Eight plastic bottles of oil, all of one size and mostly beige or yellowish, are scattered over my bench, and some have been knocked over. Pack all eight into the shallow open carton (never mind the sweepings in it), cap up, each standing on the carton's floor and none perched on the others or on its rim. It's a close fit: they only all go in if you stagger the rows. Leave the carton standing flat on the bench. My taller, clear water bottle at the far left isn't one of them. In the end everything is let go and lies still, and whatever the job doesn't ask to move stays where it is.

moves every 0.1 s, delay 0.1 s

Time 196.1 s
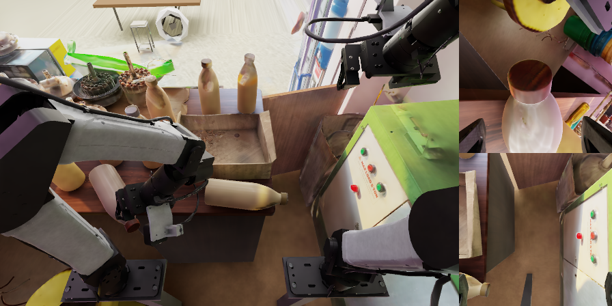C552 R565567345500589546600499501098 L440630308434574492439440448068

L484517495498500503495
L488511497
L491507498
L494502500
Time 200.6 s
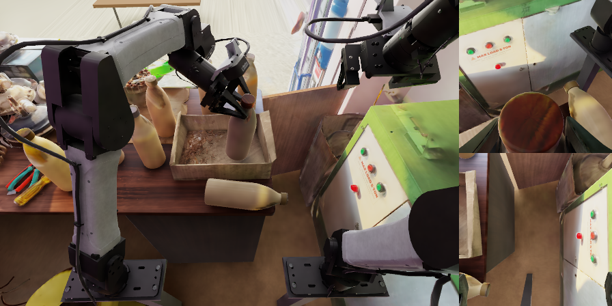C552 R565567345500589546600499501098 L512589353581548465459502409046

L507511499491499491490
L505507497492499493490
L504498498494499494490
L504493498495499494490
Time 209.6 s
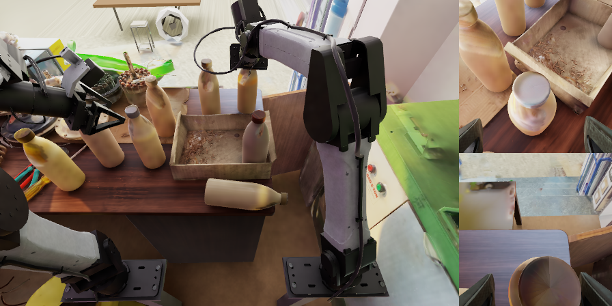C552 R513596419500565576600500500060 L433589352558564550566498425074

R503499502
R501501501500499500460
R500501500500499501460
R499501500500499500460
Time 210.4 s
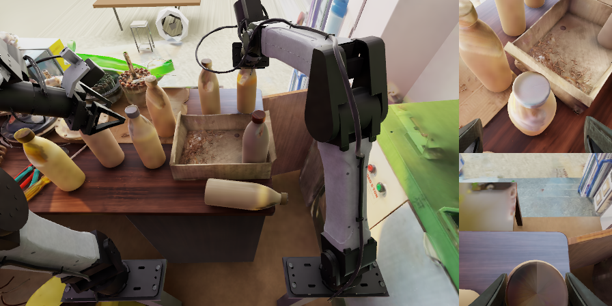C552 R513596420499565576600500502041 L433589352558564550566498425074

R500459494501501500490
R500439489504501500490
R499422474506501501490
R499412459508502502490
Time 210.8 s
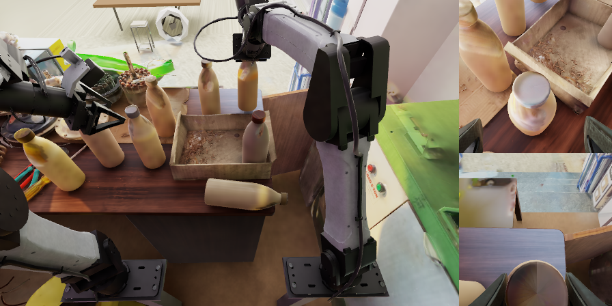C552 R514588417499568573600499502041 L433589352558564550566498425074

R496422438506502502490
R494427425507503503490
R496450418505504503490
R499479419501504501490
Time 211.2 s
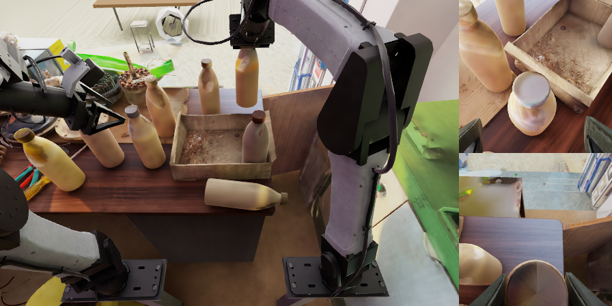C552 R511571400497568573600500505041 L433589352558564550566498425074

R500509438501505500490
R500526454502506500490
R502532472504506500490
R505533481504505500490
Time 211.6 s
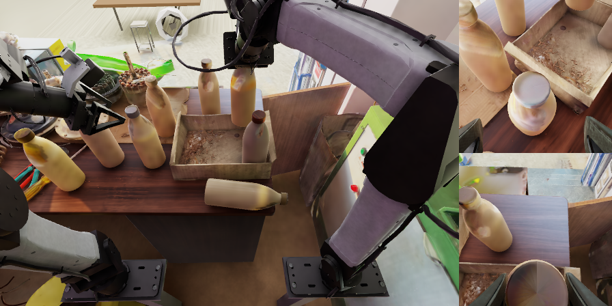C552 R508576381496568573600500505041 L433589352558564550566498425074

R508527489504505499490
R509521492503504499490
R508511494504504499490
R507503495504503500490
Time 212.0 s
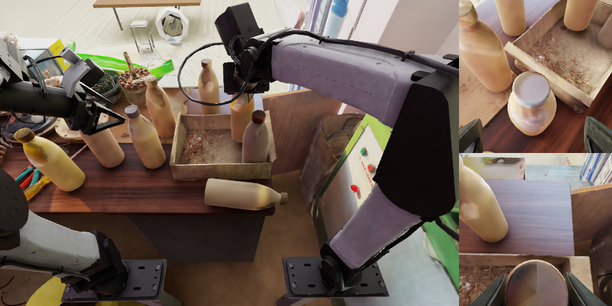C552 R508589380498568573600500504041 L433589352558564550566498425074

R507495495504503500490
R507491495503503500490
R507489495503503500490
R507489495504503500490
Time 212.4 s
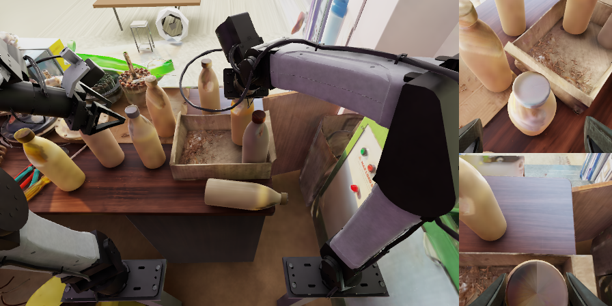C552 R508592380498568573600500504041 L433589352558564550566498425074

R507489495504503500490
R507489495503503500490
R506489495503503500490
R504492497502502500490
R502497497
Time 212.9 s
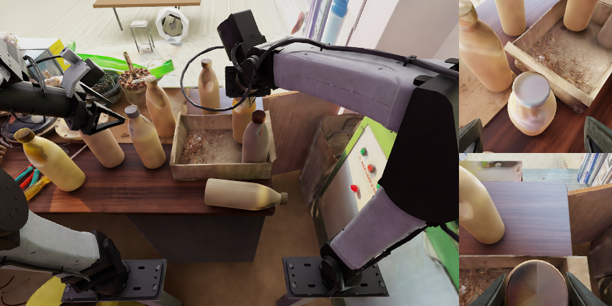C552 R509589379499566575600500502041 L433589352558564550566498425074

R500502498
R499503498
R499502499
hold
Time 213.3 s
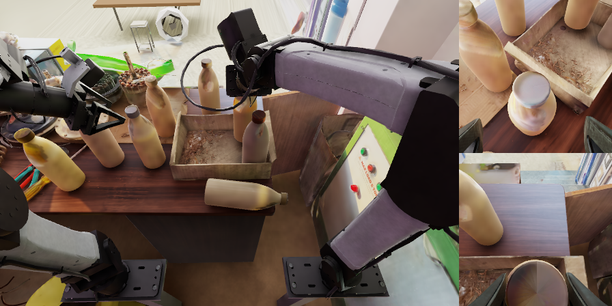C552 R510589379500566575600499501041 L433589352558564550566498425074

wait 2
R501503501
R502505503500498500490
R507508507 L503504503498498500500
R510509512502498502490 L505508505497497500500
R511510512 L511515509497497500493
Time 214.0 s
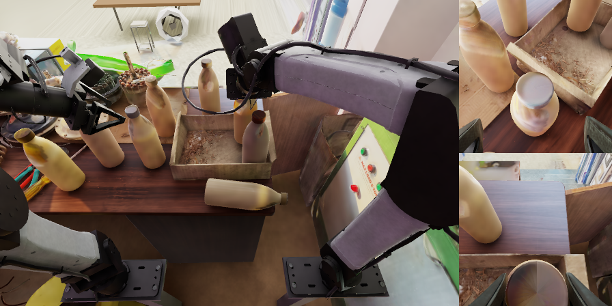C552 R510591379500566576600499501041 L433589353558564551567499425074

R510512509500499501490 L516519511497498501493
R504509505 L518520510497499501491
R500505505 L517518509497499500494
R499503504 L512513506498499500495
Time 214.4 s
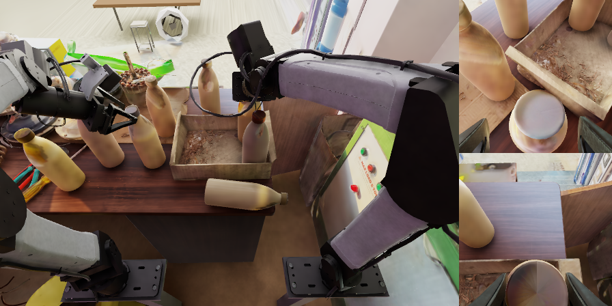C552 R513594381500565576600500500041 L438595358558564551566501425063

R499503504 L508509504
R500502504 L504506502
R500502504 L502504501
R499502504 L501503500
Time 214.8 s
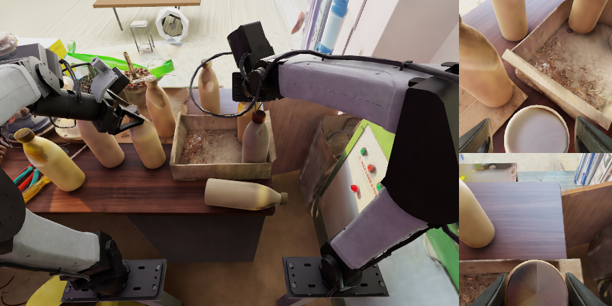C552 R513594381500565576600500500041 L440597359558564551566500425060

R499503503 L501503500
R499503502 L501503500
R500503501 L500502500
R500503501500500500520 L500501500499500501460
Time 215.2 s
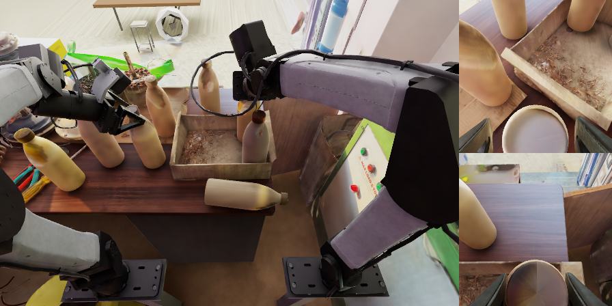C552 R513594382498565576600501502040 L440598359558564550566499425060

R500503501500500500520 L500500500500500501460
R500503500500500499518 L500500500500500501460
R501505499 L500500500500500500460
R501505499 L500500500500500500460
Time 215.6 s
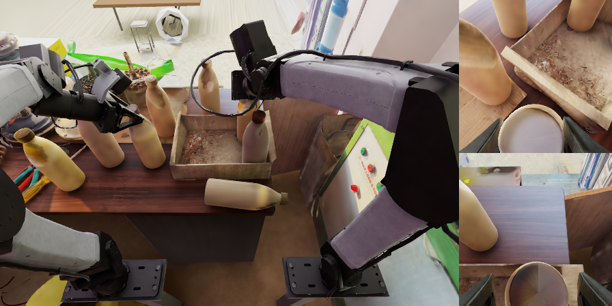C552 R513593382498564577600502502059 L440598359557565550567499425042

R500504499
R500490498500501501500 L499489501501500501490
R499477498501502502500 L499478503
R498463491500503508500 L500460505501500502490
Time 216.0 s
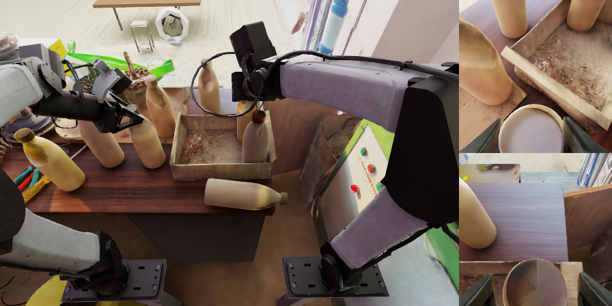C552 R513595381498566575600500502059 L440598359557566549567498425042

R495448488501504515500 L501445508503501503490
R502454481498509524500 L510431509506503503490
R507462476495514532500 L518426508506505503490
R513482469490519536514 L534434508505509500490
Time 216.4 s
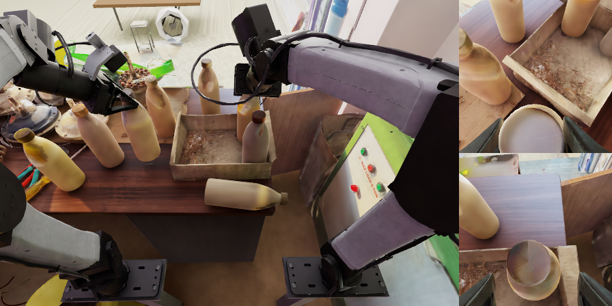C552 R515588376497571570600509496059 L442583359555570546565498424042

R517496466486522537514 L545444508504512498490
R517505463484523537507 L562466508503517496490
R516511461482524536500 L573480508503521495490
R514513461481525535500 L577497507502522495490
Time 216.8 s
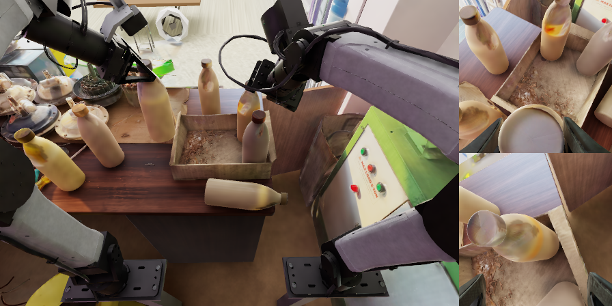C552 R524589366489579560588536470073 L459570362562569536551499414042

R512513460480526534500 L577506509503523495490
R510515458479526533500 L571520505501521496490
R507516457479526532500 L566529502500520496490
R504518455478526530500 L554530500500516497490
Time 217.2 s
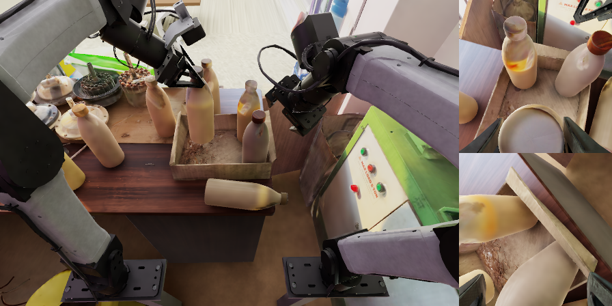C552 R533597351479587544559547434073 L488579366571568518525499403042

R502519455477526529500 L544532498499513497490
R500520454475526528500 L529526498499508497490
R498521454474526527500 L518521497500505497490
R495522455474525525500 L509510497501502497490
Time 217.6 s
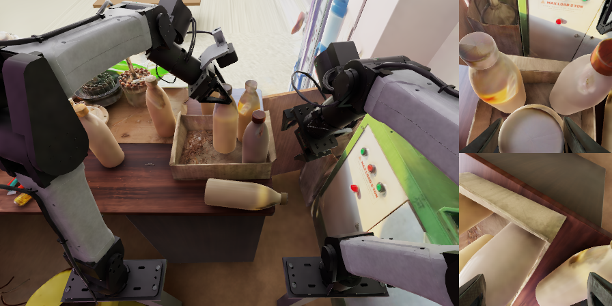C552 R536605338469591529530538413073 L499590366572569510515498401042

R494523455474524524500 L505504497501501497490
R494523459475523521500 L502497497501501497490
R494523462476522519500 L501493498501501497490
R492523473482517514500 L501490499502501497490
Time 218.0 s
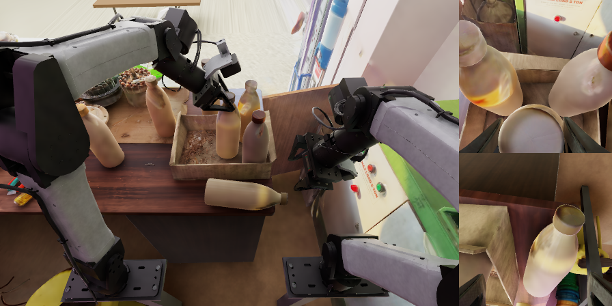C552 R538615323457589512500514401073 L501595366572569509515497401042

R491524482487512510500 L502490499502501496490
R491518490493507506500 L502489499502501496490
R492512496497503504500 L501490498502501497490
R493505498498502503500 L501490498501501497490
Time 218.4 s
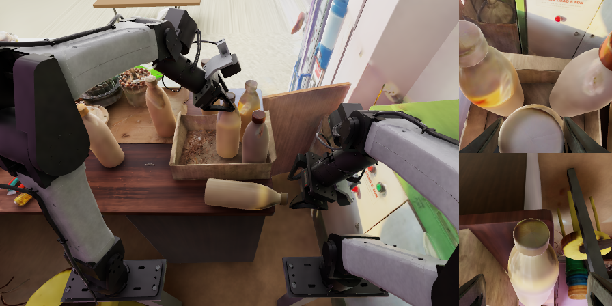C552 R537624317452587506488500401073 L501595366572569509515498401042

R494501498498501503500 L501490498501501497490
R495500498498501503500 L501490498502501497490
R495499499499500503500 L500491499
R495499499 L499492500
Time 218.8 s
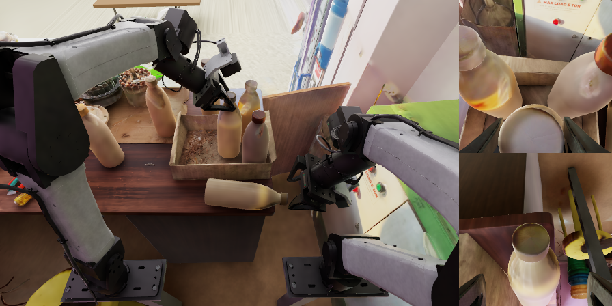C552 R536625317451587506487500401073 L501594365574567508514498401042

R495499499 L499496500
R496499499
R497500499
R498500499
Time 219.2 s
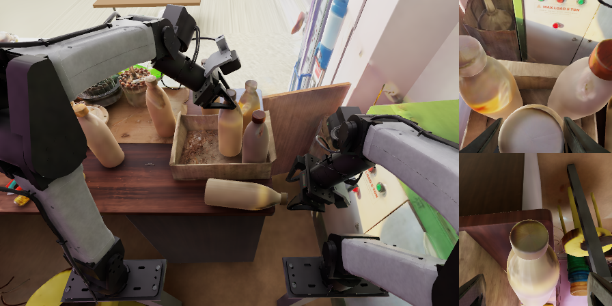C552 R536625317450586506487499401073 L502592365574566509513499401042

hold
hold
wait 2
L501502500500499501490
L502503501
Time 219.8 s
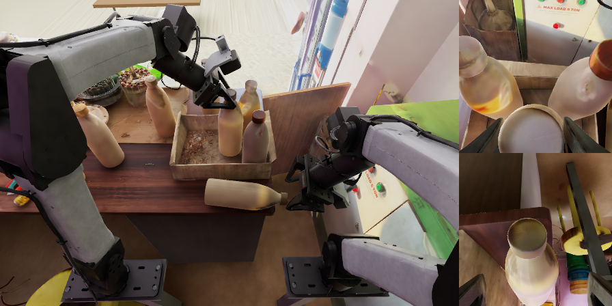C552 R535625317449586505487498401073 L502592365575566509513499401042

L506505501
L511507500500498502490
L515511499500499502490
L517513498
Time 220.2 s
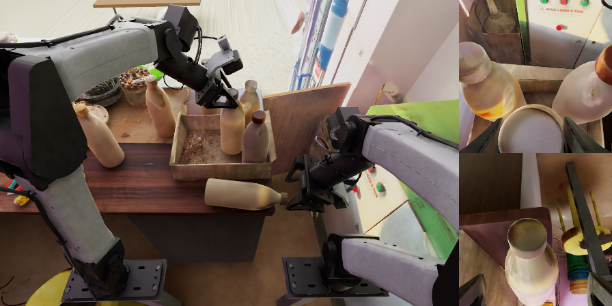C552 R535625317449586505487498401073 L504593366575565511513501401042

L513514499499499502490
L510515500498499502490
L506514500
L504511500499500501490
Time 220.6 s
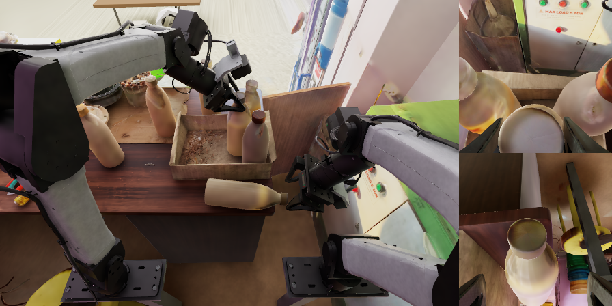C552 R535625317449586505487498401073 L508594365575565511513503401042

L503511501
L502509500
L502507500
L502506500
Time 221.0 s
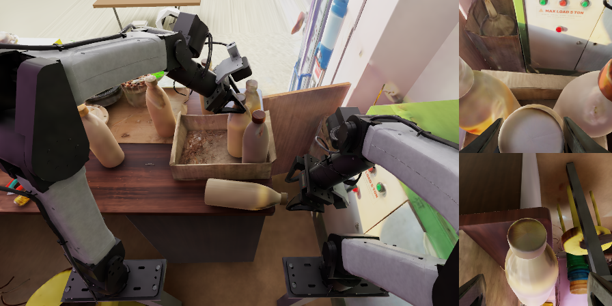C552 R535625317449586505487498401073 L508595365575565511513503401042

L502506500
L502506501
L501506501
L501506501
L501505502499499501518
L500505502499499501518
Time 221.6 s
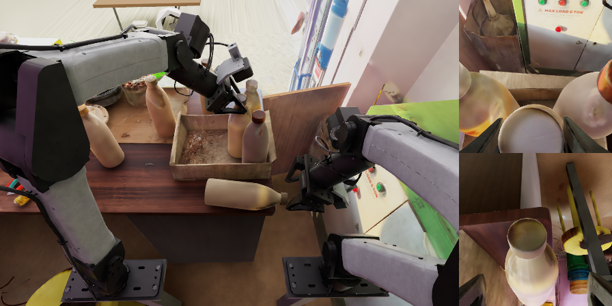C552 R535625317449586505487498401073 L508596365575565511512503401042

L500504501499499501516
L499504500
L499504500
L499504500
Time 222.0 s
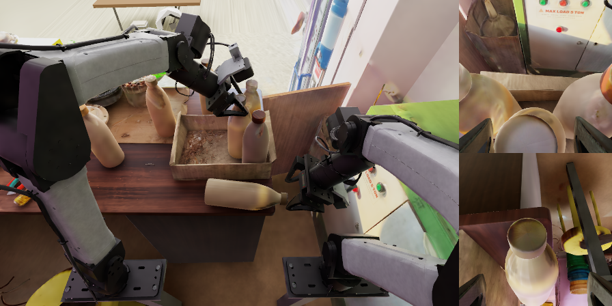C552 R535625317449586505487498401073 L509596365575565511513503401059

L497491501500500500500
L496478501502501499500
L490461505503499499500
L484447511504497498500
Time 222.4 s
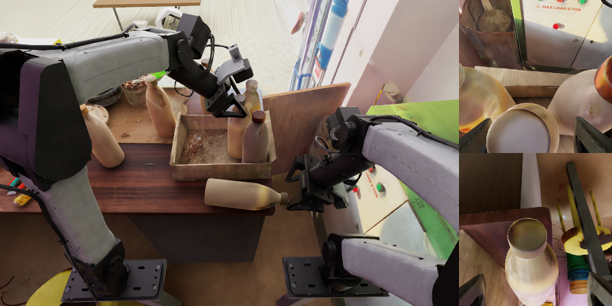C552 R535625317449586505487498401073 L508595364574567509513499401059

L472453525503490499515
L461464540502483499515
L451478555501477499507
L446487564500472499500
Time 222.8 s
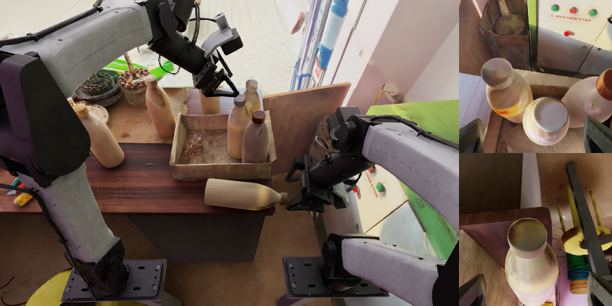C552 R535625317449586505487498401073 L500582371573566518523501403073

L443492567500470499500
L443494567500470499500
L449497560500473499500
L455500555501475498500
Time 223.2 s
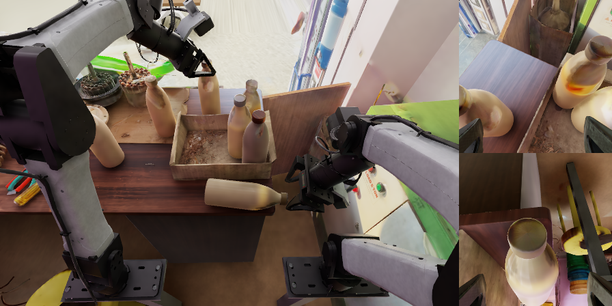C552 R535625317449586505487498401073 L483582391565566538551499414073

L471508541501482499500
L482515530500488499500
L493513518500493499500
L497512510500496500500
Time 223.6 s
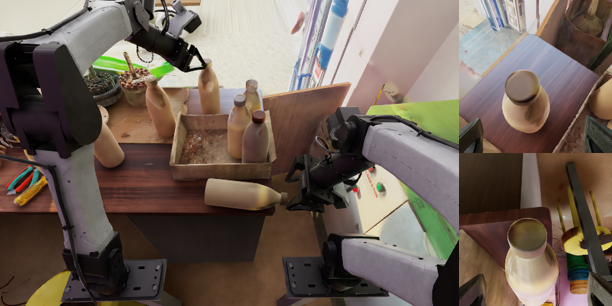C552 R535625317449586505487498401073 L476587404559565548564499423073

L497509504
L496506503
L495504503
L495503502
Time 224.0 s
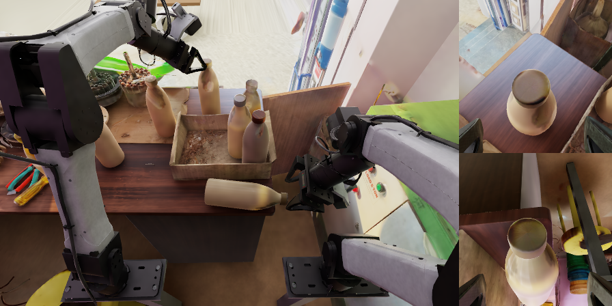C552 R535625317449586505487498401073 L476589405558565550566499425073

L495503502
L495503502
L496501502
L497501501
hold
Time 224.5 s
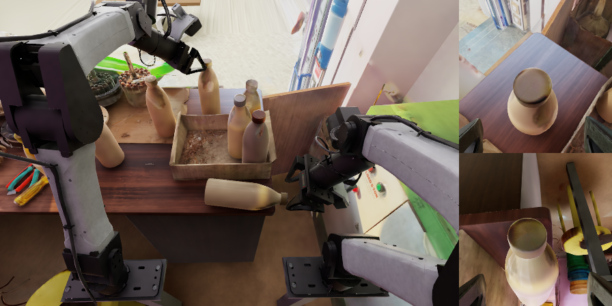C552 R535625317449586505487498401073 L475589405557565550566499425073

R498505502499501500500 L505503506
R496511503 L511504512501499500500
R492521503497501499493 L517509518502499500490
R490528501496501499493 L523508521504500499490
R489529499496501499491 L522505515503501499491
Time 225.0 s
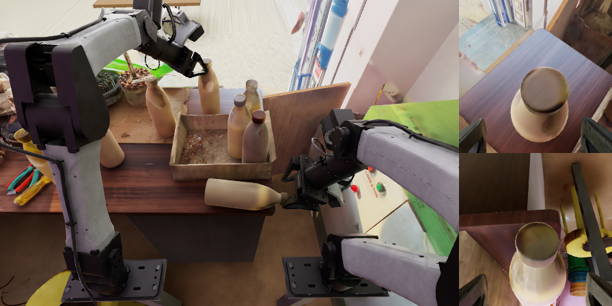C552 R533629319449586508488502401069 L477595409556566550567499426067

R490526498496501499495 L517504509
R492518498496501499500 L509496506
R495513497496501500500 L506490504
R498508498497501500500 L505489502
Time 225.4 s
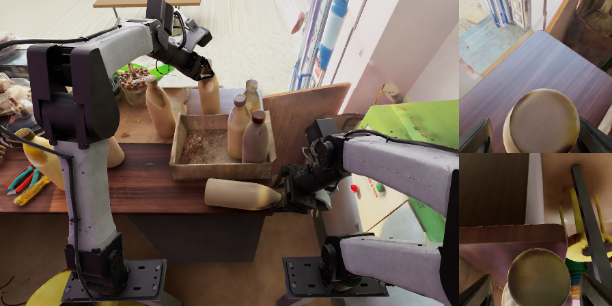C552 R529636319449586507490502401062 L481600412556566550567499426060

R499505498497501500500 L505490502
R500504498 L505490502
R500503499 L505490502
R500503498 L504491501502501500460
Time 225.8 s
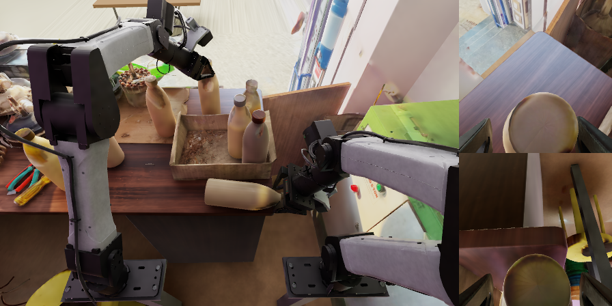C552 R529636319449586506490501401062 L482599412556566550567499426060

R500503499 L502494501501501500460
R500502499 L500498500500501500460
L500498500500501500460
L500498499500501500460
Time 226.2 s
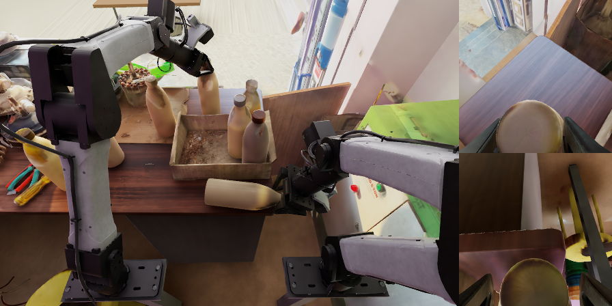C552 R529637319449586505489499401062 L482598413556565551567500426043

L500498499
L500498499
L500498500
L500498500
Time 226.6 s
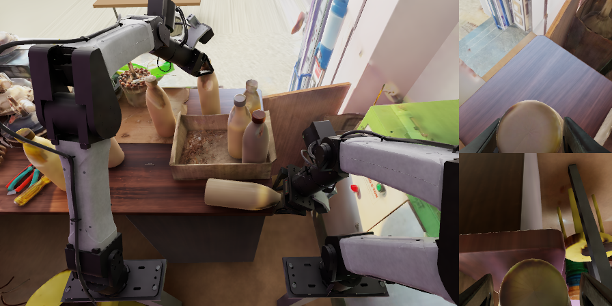C552 R529637319449586505489499401062 L482598413556565551567500426043

L500487501502501499490
L501476501
L502459498504502499490
L503447494505504499490
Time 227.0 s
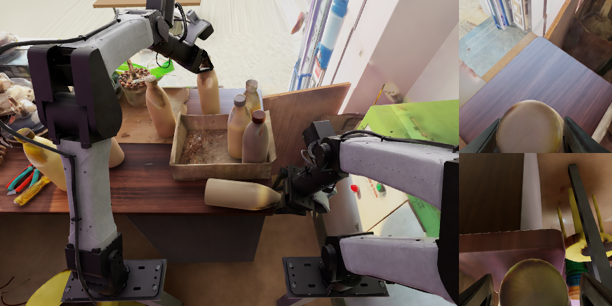C552 R529637319449586505489499401062 L482594413556566550567499426043

L504433480508508499490
L506423469510511498490
L508436452507516498490
L511443439506520497490
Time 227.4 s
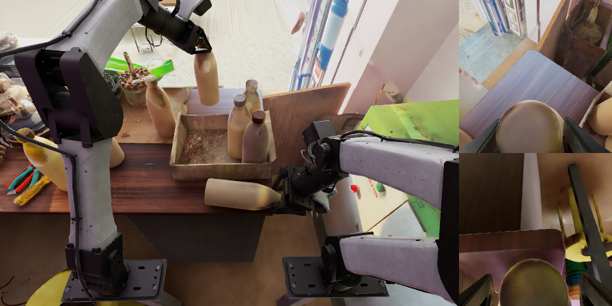C552 R529637319449586505489499401062 L483577406559565547562501421043

L511465427503524497490
L510479422501526497490
L509503433502526498490
L509521450504525499490
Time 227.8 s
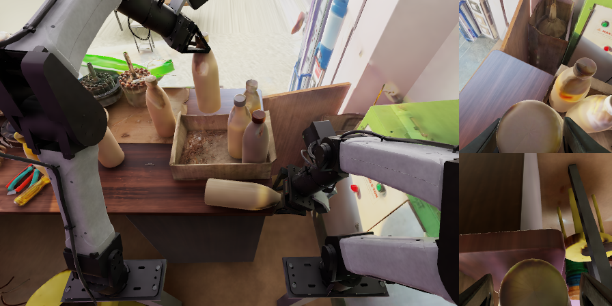C552 R529637319449586505489499401062 L485569386569565532544497410043

L509535470505520500490
L508540480504516500490
L508534486503510499490
L507527489502506499490
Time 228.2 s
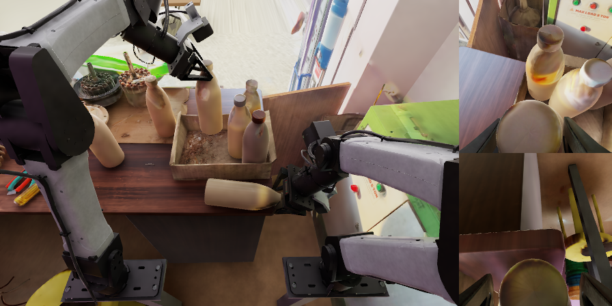C552 R529637319449586505489499401062 L487584379572566520528498404043

L506515490501504498490
L504508490
L503501491
L503497491
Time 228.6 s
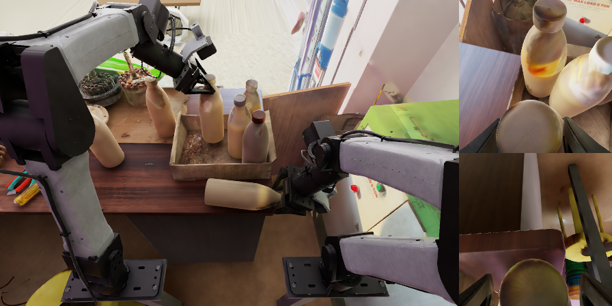C552 R529637319449586505489499401062 L487592379572567518525498403043

L503494491
L503494491
L503494491
L503494491
L502493492
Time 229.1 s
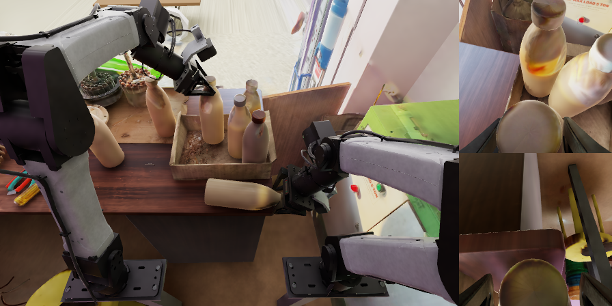C552 R529637319449586505489499401062 L488592379573567517525498403043

L502492494
L501495496
hold
hold
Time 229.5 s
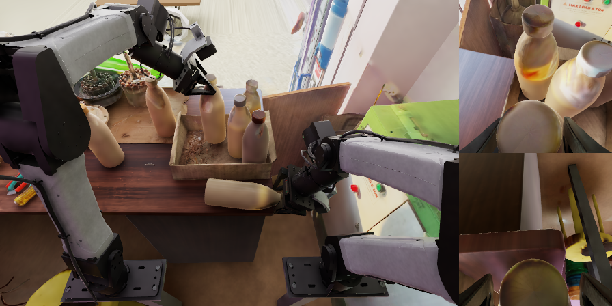C552 R529637319449586505489499401062 L488590377574565517523499403043

L499502501
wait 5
L502503502499498501490
L504505504
L510509506
L514514507499498501490
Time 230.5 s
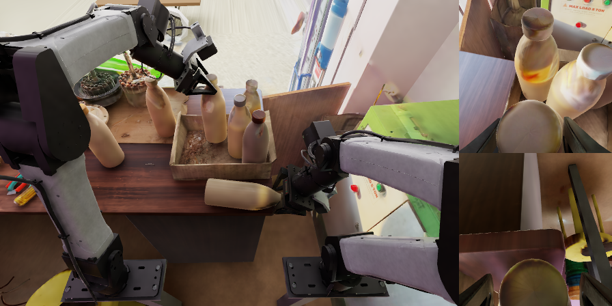C552 R529637319449586505489499401062 L489590377575564518523501403043

L517518508
L517523508497498502490
L514525508496498502490
L511527507495498502490
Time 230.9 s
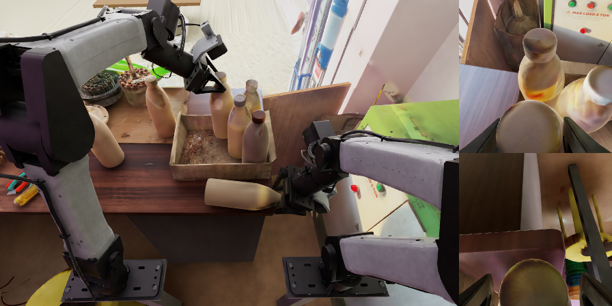C552 R529637319449586505489499401062 L496590379576562520521506402043

L505525505495497502490
L502521504496497502490
L500518503496498502490
L500515503496498502490
